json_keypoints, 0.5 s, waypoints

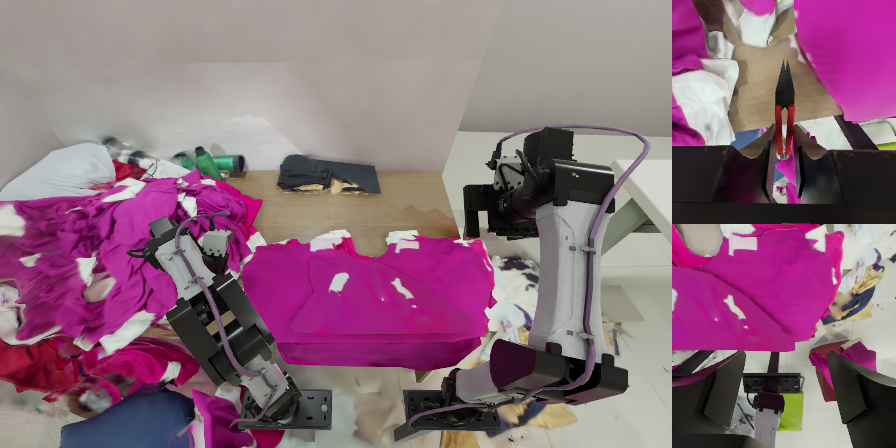R 276 -241 315, 50 -1 -87, 0 -100 0, 87. L 245 379 113, 31 -10 -94, -18 -98 4, 16. Camera -108 70 822, 63 1 -78, 1 -100 -1
{"right": {"points": [215.6, -240.4, 418.6, 275.8, -187.7, 314.4, 275.4, -294.7, 314.9]}, "left": {"points": [207.1, 390.5, 226.3, 241.4, 361.1, 113.7, 248.0, 396.8, 112.3]}}

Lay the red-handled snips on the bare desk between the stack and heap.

{"left": {"points": [186.6, 399.5, 146.2, 225.9, 376.9, 34.6, 231.2, 396.2, 34.4]}}
